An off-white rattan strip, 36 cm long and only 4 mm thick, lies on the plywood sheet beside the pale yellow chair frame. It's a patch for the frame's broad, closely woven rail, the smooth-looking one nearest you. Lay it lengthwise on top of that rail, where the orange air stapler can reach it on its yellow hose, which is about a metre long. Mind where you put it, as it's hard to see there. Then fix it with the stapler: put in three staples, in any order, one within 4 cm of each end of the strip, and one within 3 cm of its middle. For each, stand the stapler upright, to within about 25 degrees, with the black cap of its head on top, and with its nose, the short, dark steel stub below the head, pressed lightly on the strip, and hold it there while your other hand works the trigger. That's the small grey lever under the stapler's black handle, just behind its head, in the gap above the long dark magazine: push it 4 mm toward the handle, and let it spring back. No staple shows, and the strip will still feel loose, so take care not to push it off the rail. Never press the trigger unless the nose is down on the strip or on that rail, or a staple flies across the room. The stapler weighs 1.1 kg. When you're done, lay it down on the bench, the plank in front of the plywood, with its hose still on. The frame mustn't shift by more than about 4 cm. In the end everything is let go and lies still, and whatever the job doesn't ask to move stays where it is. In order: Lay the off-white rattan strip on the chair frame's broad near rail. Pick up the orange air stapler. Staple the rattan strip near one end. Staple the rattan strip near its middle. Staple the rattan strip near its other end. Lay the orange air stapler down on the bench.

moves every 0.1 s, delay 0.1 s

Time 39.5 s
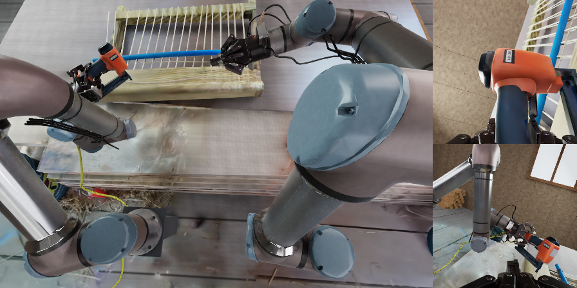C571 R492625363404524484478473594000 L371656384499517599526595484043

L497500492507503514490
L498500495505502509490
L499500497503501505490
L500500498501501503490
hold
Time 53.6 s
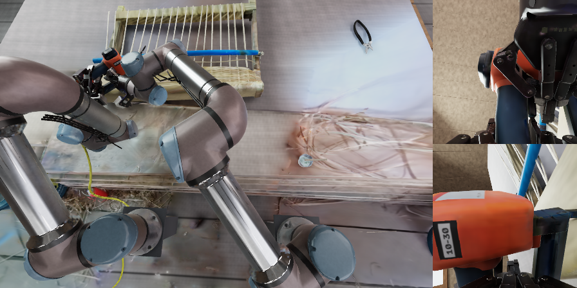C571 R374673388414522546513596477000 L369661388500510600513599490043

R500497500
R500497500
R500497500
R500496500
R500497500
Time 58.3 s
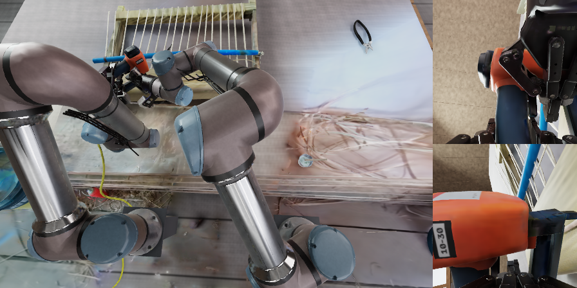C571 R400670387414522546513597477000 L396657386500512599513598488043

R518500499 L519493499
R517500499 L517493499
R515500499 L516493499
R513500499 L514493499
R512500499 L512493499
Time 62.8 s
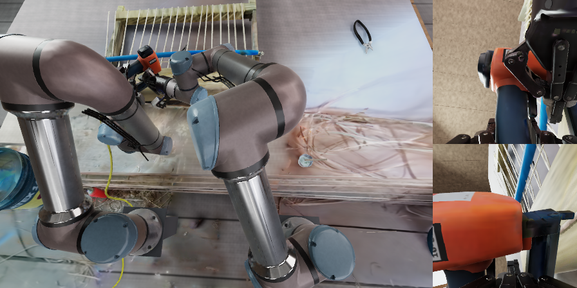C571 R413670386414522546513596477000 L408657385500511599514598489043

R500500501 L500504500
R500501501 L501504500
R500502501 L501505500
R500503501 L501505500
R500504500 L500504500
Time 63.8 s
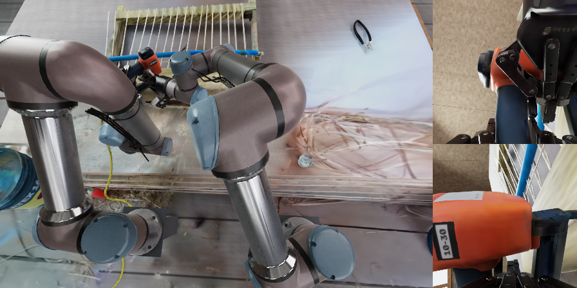C571 R413670386414522546512597477000 L408659385500511599514598489043

R501507500 L501505500
R501507500 L501506500
R501507500 L501506500
R500506500 L501507500
R500506500 L501508500
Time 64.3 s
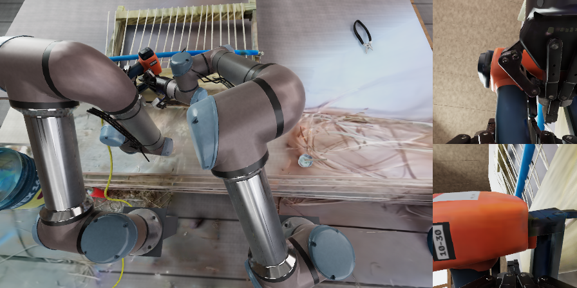C571 R413672386414522546513597477000 L408659385500510600514599490043

R500505500 L501509500
R500500500 L500500500500500500490
R500500500
hold
hold
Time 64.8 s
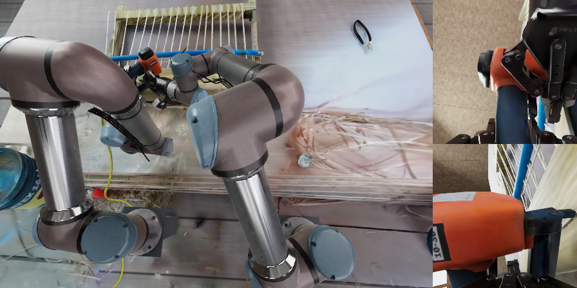C571 R413672386414522546513597477000 L408659385500509600514599491043

hold
hold
hold
hold
hold
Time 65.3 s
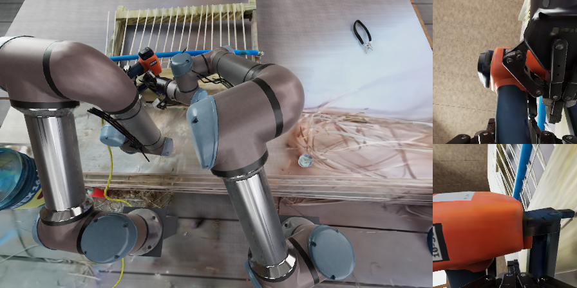C571 R413672385414522546513596477000 L408659385500510600514599491043

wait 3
R500499500
R500498501
R500497501
R500496501 L500501500
R500496501
R500496501
R500497501
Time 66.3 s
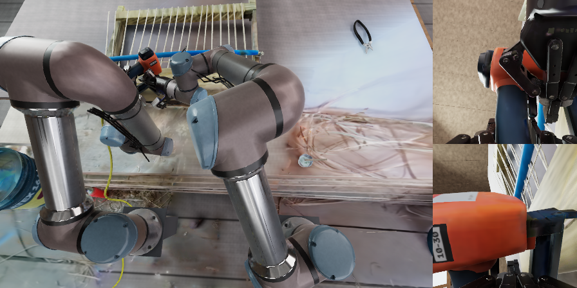C571 R413671386414522546513596477000 L408659385500509600514599491043

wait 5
R500498500
R500498500
R500497500
R500496500
R500496500
R500496501
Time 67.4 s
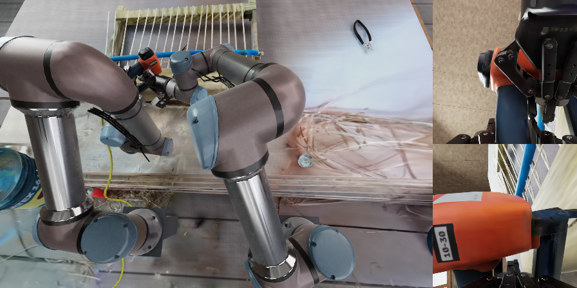C571 R413670386414522546513596477000 L408659385500509600514599491043

R500496501
R500497501
R500496501
R500496501
R500496501
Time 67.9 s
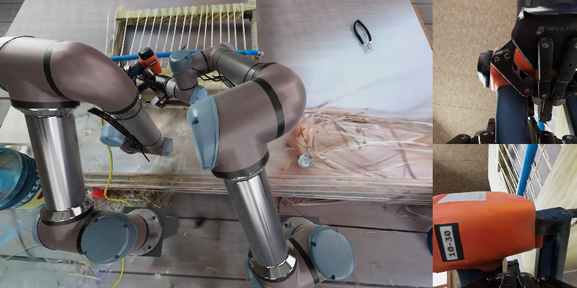C571 R413670386414523546513596477000 L408659385500509600514599491043

R500496501
R500500500
hold
hold
hold
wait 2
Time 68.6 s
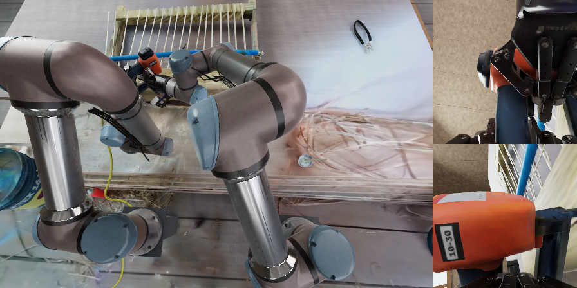C571 R413670386414522546513596477000 L408659385500509600514599491043

R501506498
R502511497
R503515495
R503515496
R502513496
R502511497
R501509498
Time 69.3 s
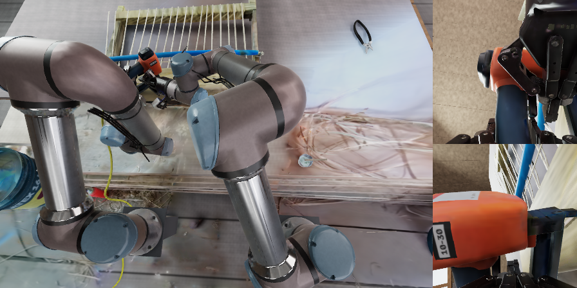C571 R413672385414522546512597478000 L408659385500510600514599491043

R501504498 L500498500
R501501499 L500495500
R504496500 L504490500
R508491501 L508486501
R513490502 L513486502
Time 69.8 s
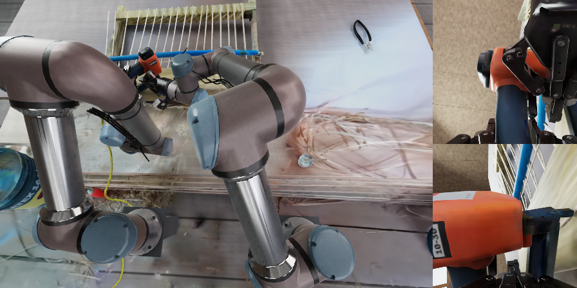C571 R414672385414522546513597477000 L409659385500511599514598490043

R517491502 L518487503
R521494502 L520489503
R523497503 L522491503
R524498503 L523493503
R524498503 L524493503
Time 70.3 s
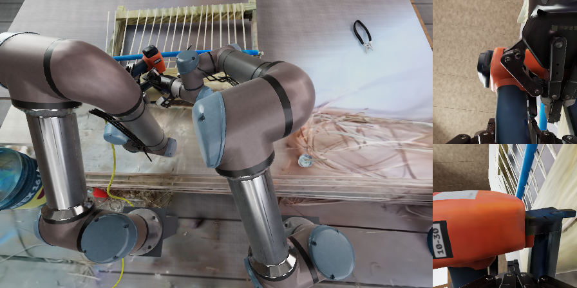C571 R419670386414522546513597477000 L414657386500511599514598489043

R521499503 L521494503
R522499503 L521494503
R522499503 L521494503
R523499503 L522495503
R524500503 L523495503
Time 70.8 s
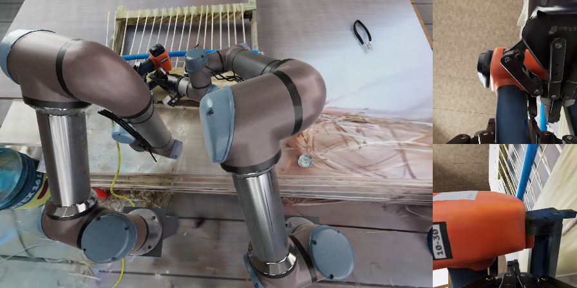C571 R426669387414522546513597477000 L421656387500511599514598489043

R524500503 L524495503
R524500503 L524494503
R524500503 L524494503
R521500502 L521494503
R522499502 L521494503500500499490
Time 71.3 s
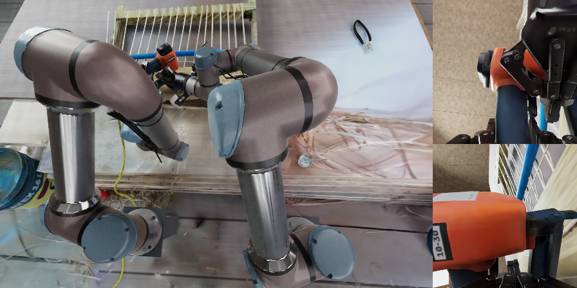C571 R433669388414522546513597477000 L428656388500511599514598489043

R522499502 L521495503
R522499503 L522495503
R522500503 L521495503
R521500503 L520495503
R519500502 L519494503
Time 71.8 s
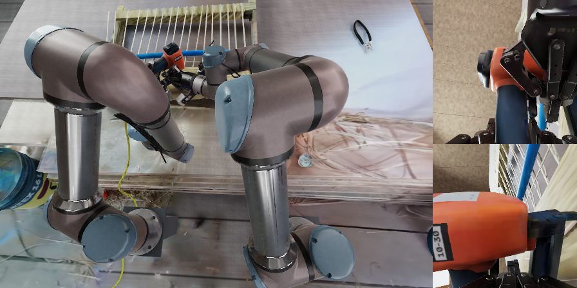C571 R440669389414522546513597477000 L435656388501512599514598488043

R518500502 L517494503
R516500501 L516494503
R515500501 L514495503
R513500501 L513495502
R511500501 L511495502
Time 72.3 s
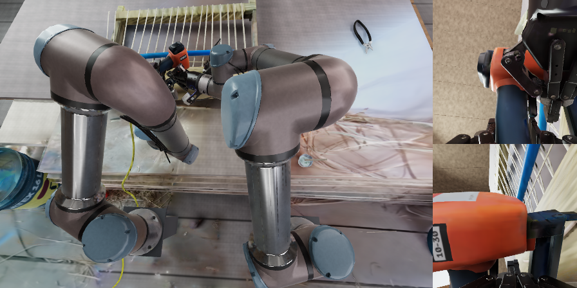C571 R444669390414522546513597477000 L440656389501512599514598488043

R510500501 L510495502
R509500501 L509495502
R509500501 L508495502
R508500501 L507495501
R507500500 L506495501
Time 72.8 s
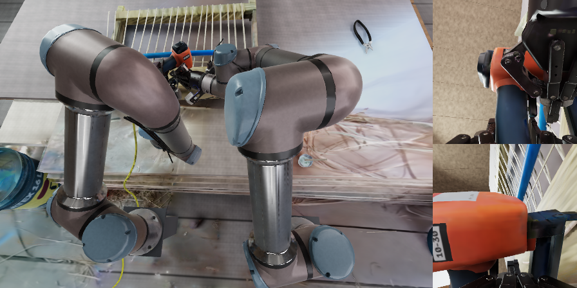C571 R447669390414522546513597477000 L443656390501512599513598488043

R506500500 L506495501
R506500500 L505495501
R505500500 L505495501
R505500500 L504495501
R505500500 L504495501
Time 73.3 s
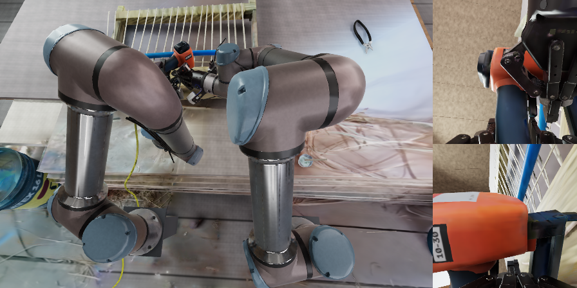C571 R449669391414522546513597477000 L445656390501512599513598488043

R505500500 L504495501
R504500500 L504495501
R504500500 L504495501
R504500500 L504495501
R504500500 L503495501
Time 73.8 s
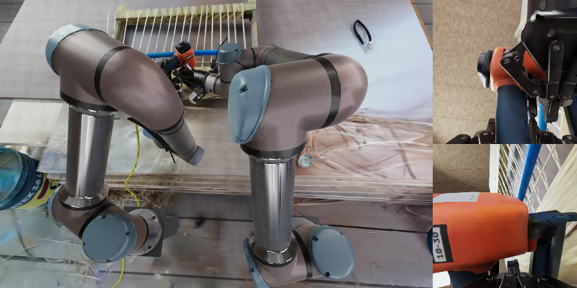C571 R450669391414522546513597477000 L446656390501512599513598488043

R504500500 L503495501
R504500500 L503495501
R504500500 L503495501
R503501500 L502495501
R502501499 L501495501
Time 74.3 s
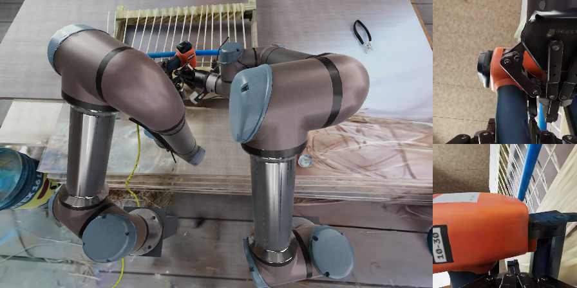C571 R451669391414522546513597477000 L447656390501512599513598488043

L500495501
L500495501
L500495501
L500496500
L500497500
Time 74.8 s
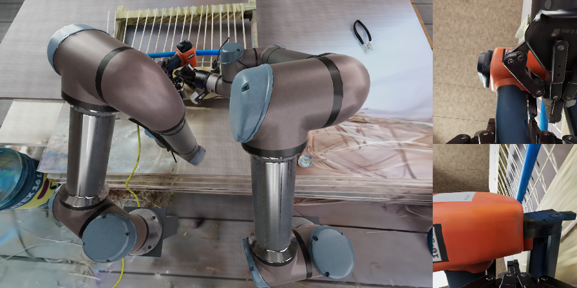C571 R452669391414522546513597477000 L447655390500511599514598489043

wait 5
L501502500
R501500500 L501503500
R502500500 L502503500
R503500500 L502504499
R503500500 L503504499
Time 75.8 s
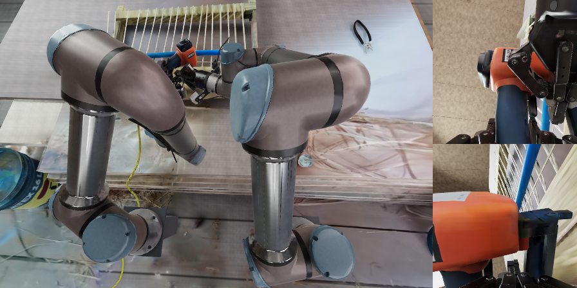C571 R452669391414522546513597477000 L448655390500511599514598489043

R503501500 L503504499
R503501500 L503504499
R503501500 L503503500
R503501499 L503503500
R502500499 L502504500
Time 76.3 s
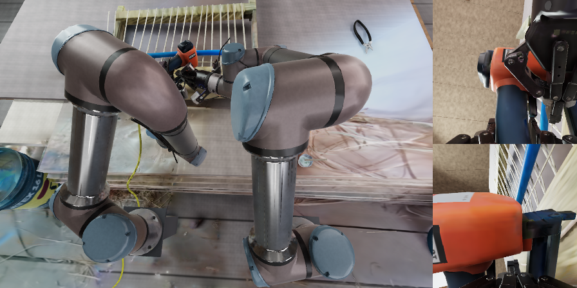C571 R453669391414522546513597477000 L448655390500511599514598489043

R502500500 L501504500
L500505500
L500504500
L500504500
R500502500 L500505500
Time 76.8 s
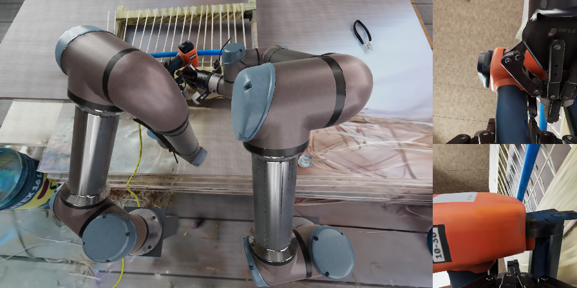C571 R453669391414522546513597477000 L449656390500511599514598489043

R500503500 L500505500
R500503500 L500505500
R500504500 L500505500
R500505500 L500505500
R500505500 L500505500
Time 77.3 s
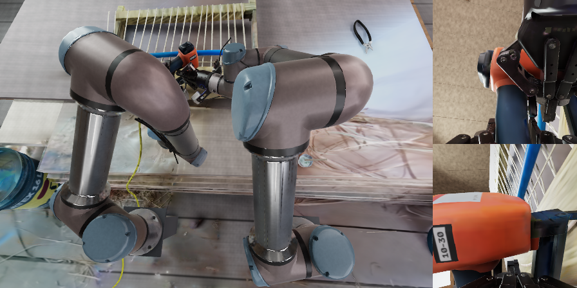C571 R454669391414522546513597477000 L449658390500511599514598489043

R500505500 L500505500
R500505499 L500505500
R499505499 L500505500
R499505499 L500506500
R499505500 L500507500
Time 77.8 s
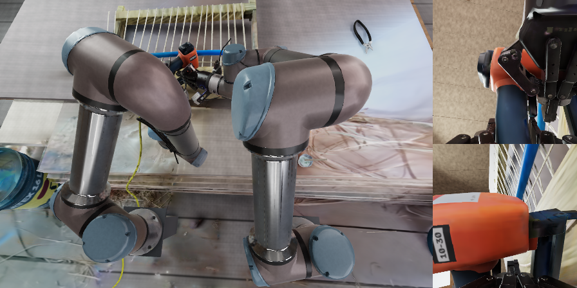C571 R454670391414522546513597477000 L449658390500510599515598490043

R499505500 L500507500
R500505500 L500508500
R500500500 L500500500500500500490
R500500500
hold
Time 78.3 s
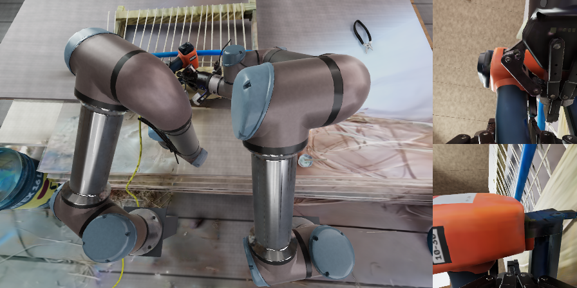C571 R454671391414522546513597477000 L449658390500510600515598491043

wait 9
R500498500
R500498500
R499497500 L500501500
R499497500
R499497499
R499498499
hold
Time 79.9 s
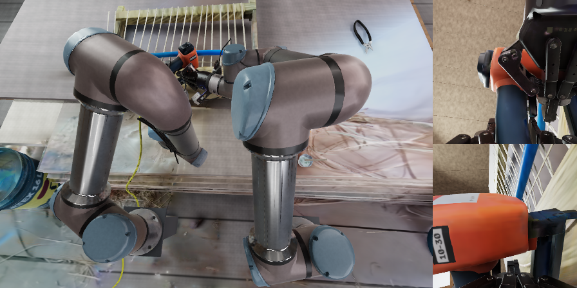C571 R454670391414522546513597477000 L449658390500510600515598490043

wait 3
R500500500
R500499500
R500498500
R500497500
R500496501
R500496501
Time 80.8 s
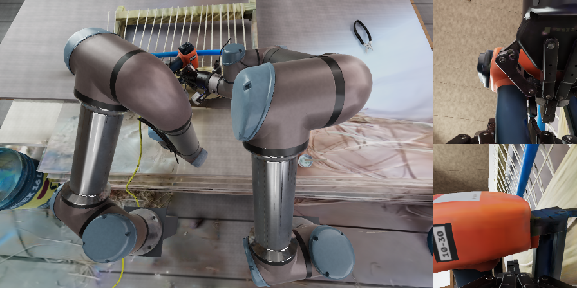C571 R453669391414522546513596477000 L449658390500510600515598490043

R500496501
R500496501
R500496502
R500496502
R500496501
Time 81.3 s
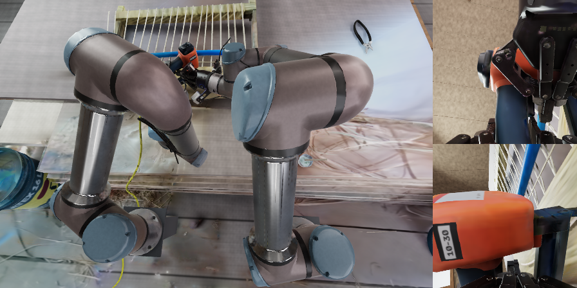C571 R453669391414522546513596477000 L449658390500510600515598490043

R500496501
R500500500
hold
hold
hold
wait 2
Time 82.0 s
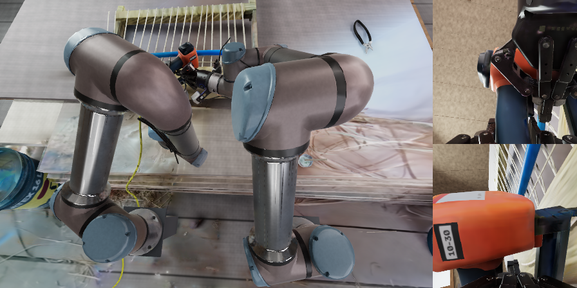C571 R453668391414522546513596477000 L449658390500510600515598490043

R501506498
R502511497
R503515496
R506514494
R509511493
R514507491
R517503490
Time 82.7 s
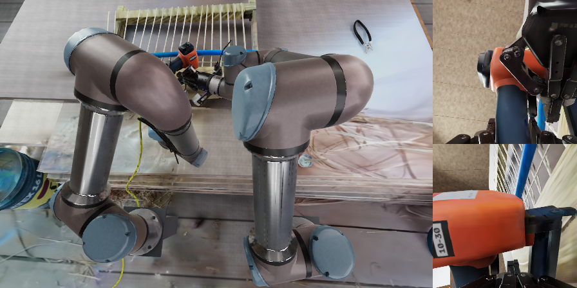C571 R454671390414522546513597477000 L449658390500510600515598490043

R519499490
R520497489
R521497489
R522496488
R519497490
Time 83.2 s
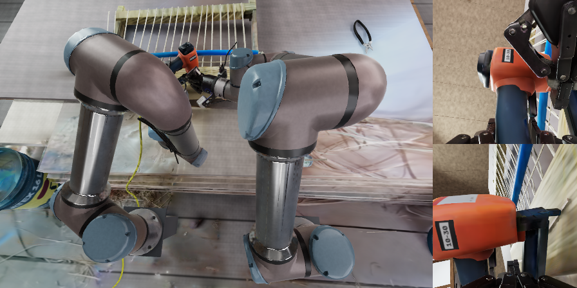C571 R460670387414522546513597477000 L449658390500510600515598490043

R517493491 L500497500
R515488492 L500494500
R518477491 L499485499
R522467489 L498476498
R526458488 L494465495
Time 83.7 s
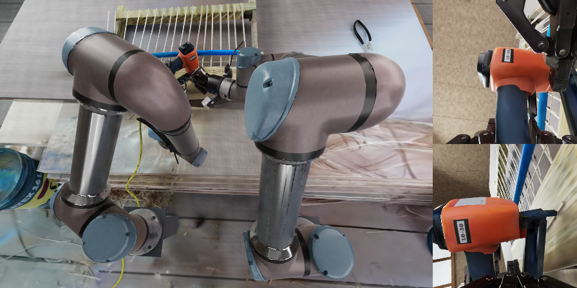C571 R465667384414522546513597477000 L449658390500511599515598490043

R529453486 L490456493501499498490
R532447485499505500516 L487450491498497495490
R535443483499509500516 L485446489496496491490
R537439482499514500540 L484443489493493486490
R539435481499519500540 L484442489491492483490
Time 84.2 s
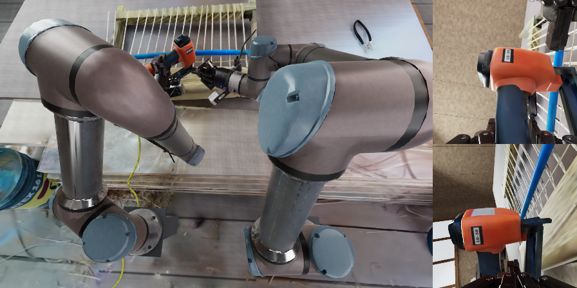C571 R473651380415522549512597477008 L446646388499513599517598487043

R533431483499517500540 L485442489490490481490
R527428486500515500540 L486442488489490480490
R519436490500510500540 L488450490490491482490
R512445494500506500540 L489457491492492484490
R507463497500503500534 L492469493495494489490
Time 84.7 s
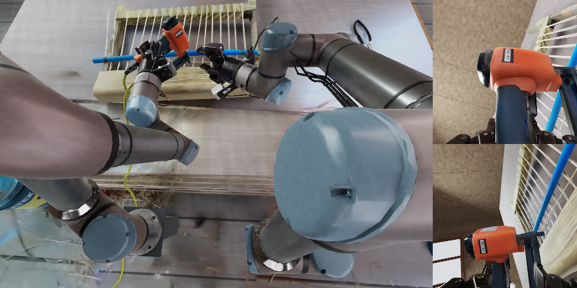C571 R482631376424522561508596475056 L442630385493525597536591479043

R504477499500502500531 L495479495497496493490
R502488500500501500516 L497486497499498496490
R501495500500501500507 L499491499
R501498501 L499493499
L499495500
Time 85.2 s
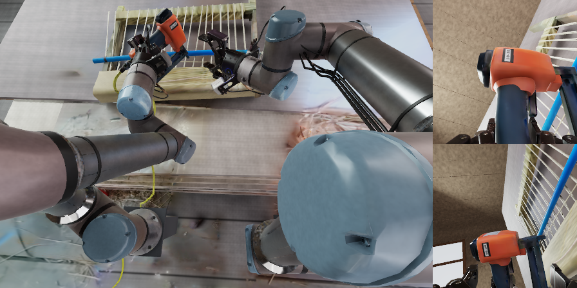C571 R484623375426522563508596475088 L441625384491529595543587477043

L500495500
L500497500
L500498500
hold
hold
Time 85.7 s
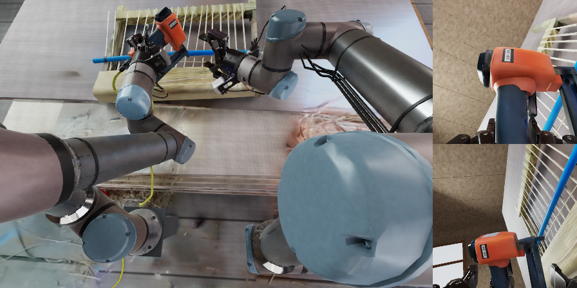C571 R484623375426522563507596475088 L441624384492529595544587478043

L498501500500499499490
L494504500499498498490
L488509500497496495490
L480515499495494492490
L472522498492491489490
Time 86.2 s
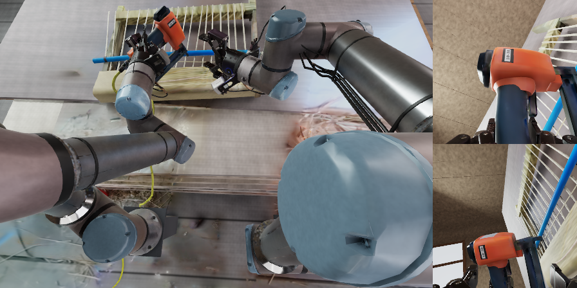C571 R484623375426522563507596475088 L439625384491529595547585478043

L463528496491488485490
L455533493489485482490
L448539489488482479490
L441543485487478477490
L435547480486475474490
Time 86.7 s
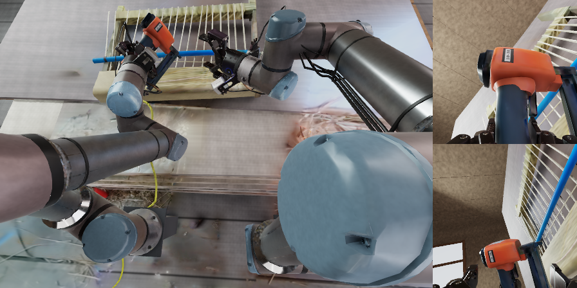C571 R484623375426522563507596475088 L427633382484541590565573478043

L431551474486472473490
L428554468486468471490
L426556462486465471490
L425557455486462470490
L425557449487460470490
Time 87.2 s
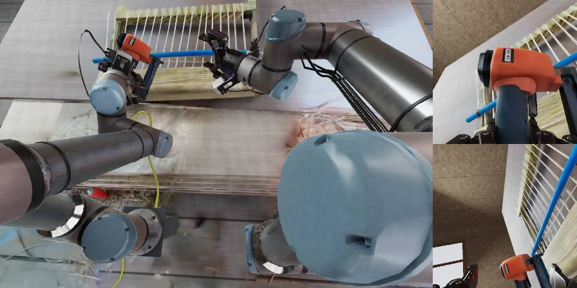C571 R484623375426522563507596475088 L406648374472559576588548495043

L427556442488458471490
L430555437489456472490
L435552433489455474490
L440550430490455476490
L446546429491456478490
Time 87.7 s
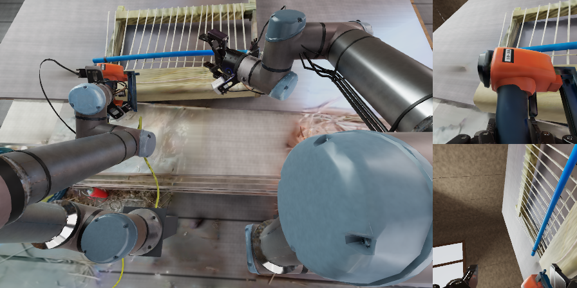C571 R484623375426522563507596475088 L387663358464575556593524528043

L452543429492457480490
L458538432493460482490
L464534436493463485490
L470529441494467487490
L476524449495471490490
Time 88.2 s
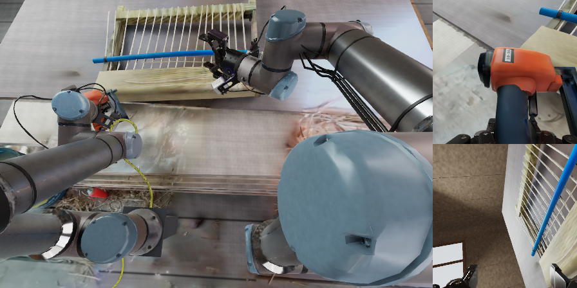C571 R484623375426522563507596475088 L371676336462587531574508567043

L482519458496477492490
L488514469497483494490
L493510479497489496490
L496507486498494498490
L498505491498497499490
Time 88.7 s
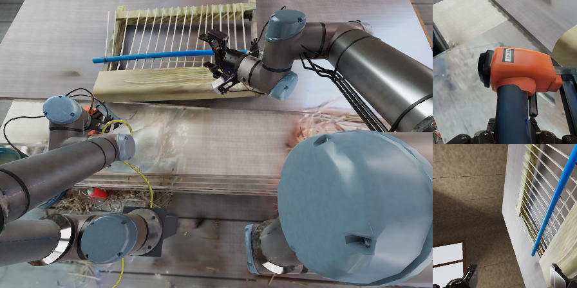C571 R484623375426522563507596475088 L367680327463590522560505580043

L499503494
L499503496
L500502497
L500502497
L500502498
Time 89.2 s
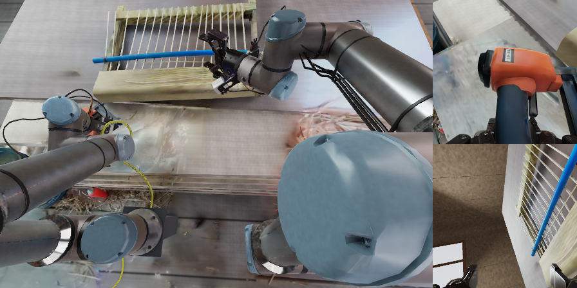C571 R484623375426522563507596475088 L367680326463591520559506581043

hold
hold
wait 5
L500505501
L500511501
L500517500
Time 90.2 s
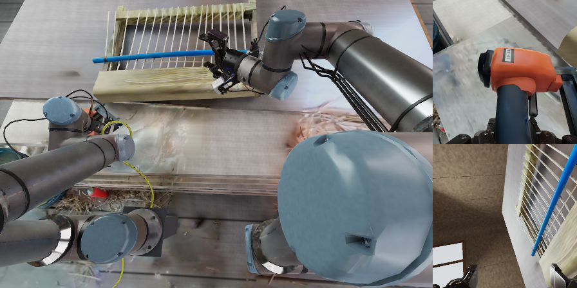C571 R484623375426522563507596475088 L367681325463591520559506580043

L500518500
L500520500
L500521500
L500522500
L500520499
